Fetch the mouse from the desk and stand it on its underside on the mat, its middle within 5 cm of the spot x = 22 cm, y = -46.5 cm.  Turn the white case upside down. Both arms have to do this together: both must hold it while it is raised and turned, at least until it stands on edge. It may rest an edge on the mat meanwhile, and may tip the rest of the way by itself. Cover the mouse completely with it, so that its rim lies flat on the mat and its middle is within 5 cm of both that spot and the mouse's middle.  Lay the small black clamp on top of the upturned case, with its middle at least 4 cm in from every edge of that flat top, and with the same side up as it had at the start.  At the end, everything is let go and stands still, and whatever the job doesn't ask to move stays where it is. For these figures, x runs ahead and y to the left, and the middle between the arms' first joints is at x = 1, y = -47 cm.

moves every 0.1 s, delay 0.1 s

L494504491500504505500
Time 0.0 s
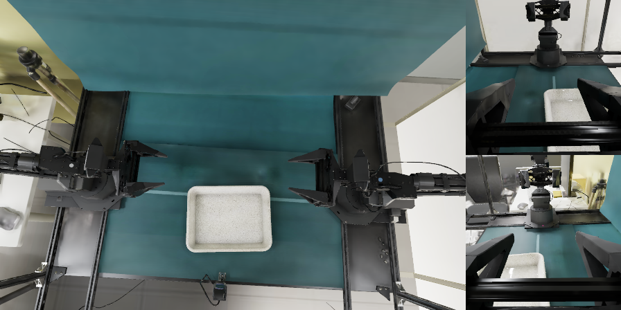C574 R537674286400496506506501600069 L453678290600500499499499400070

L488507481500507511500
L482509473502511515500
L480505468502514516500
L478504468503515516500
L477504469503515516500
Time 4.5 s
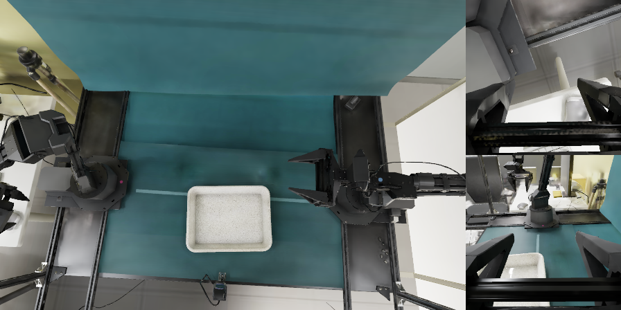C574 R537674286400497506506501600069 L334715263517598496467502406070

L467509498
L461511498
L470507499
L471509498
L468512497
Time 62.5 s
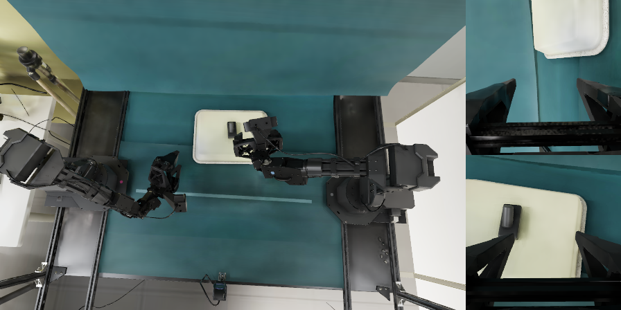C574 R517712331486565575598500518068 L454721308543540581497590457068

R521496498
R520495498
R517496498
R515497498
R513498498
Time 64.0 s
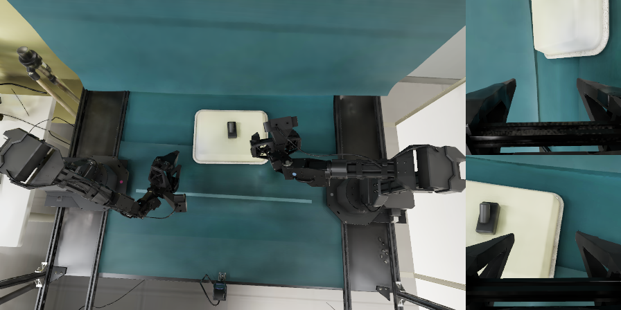C574 R528709329486565575598500518068 L454721308543540581497590457068

R502502500
hold
hold
hold
hold
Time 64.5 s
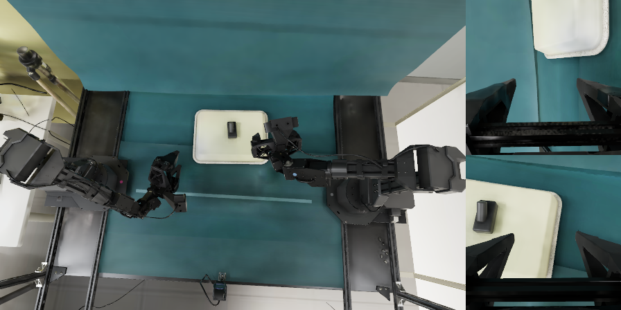C574 R529709329486565575598500518068 L454721308543540581497590457068

hold
hold
hold
hold
hold
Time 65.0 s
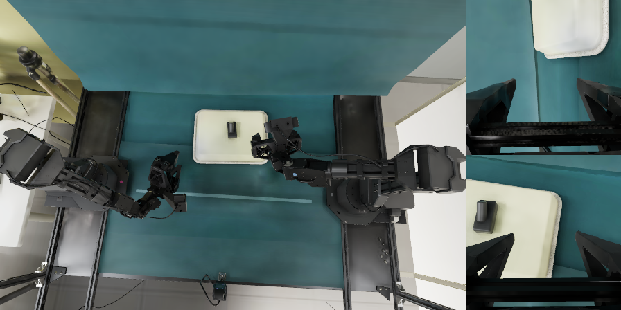C574 R529709329486565574598500518068 L454721308543540581497590457068

hold
hold
hold
hold
hold
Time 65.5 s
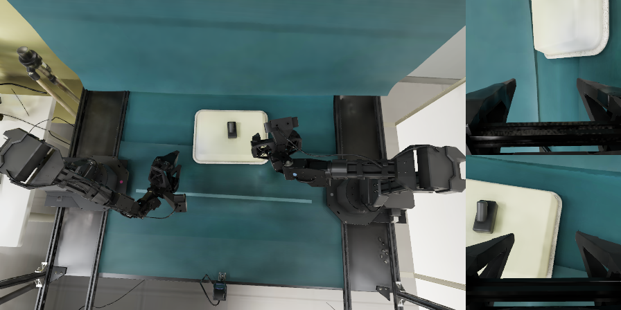C574 R529709329486565574598500518068 L454721308543540581497590457068

done
